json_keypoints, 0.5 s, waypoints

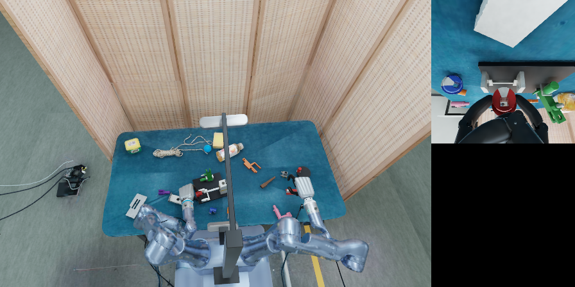R 320 -364 194, 36 72 -59, 85 0 52, 30, tips -32 98 112, -52 121 134, -52 87 95, -55 85 65, -70 83 53. L 343 127 60, 17 -69 -71, 97 24 0, 29, tips 21 100 116, 44 119 138, 38 76 82, 48 74 63, 62 70 51. Camera -181 36 1406, 54 -2 -84, -6 -100 -1
{"right": {"points": [277.0, -450.6, 265.0, 298.9, -364.5, 180.5, 341.9, -364.4, 206.8], "thumb": [-31.5, 98.3, 112.3], "index": [-51.5, 121.1, 134.1], "middle": [-52.4, 86.8, 94.9], "ring": [-55.1, 84.6, 64.8], "little": [-70.4, 82.7, 53.1]}, "left": {"points": [322.5, 209.4, 144.6, 367.1, 133.0, 59.9, 319.3, 121.0, 59.9], "thumb": [21.2, 99.6, 115.8], "index": [44.3, 119.4, 138.0], "middle": [38.2, 75.8, 82.4], "ring": [48.3, 74.5, 63.2], "little": [62.4, 70.3, 51.2]}}

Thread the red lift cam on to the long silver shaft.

{"right": {"points": [277.3, -450.6, 265.3, 297.1, -364.5, 179.6, 343.9, -364.3, 208.1], "thumb": [-31.2, 98.6, 111.6], "index": [-51.5, 121.0, 134.1]}, "left": {"points": [324.0, 203.9, 146.1, 354.0, 124.2, 61.0, 334.5, 119.6, 60.8], "thumb": [21.3, 99.5, 116.0], "index": [44.3, 119.3, 138.0], "little": [62.3, 70.3, 51.1]}}
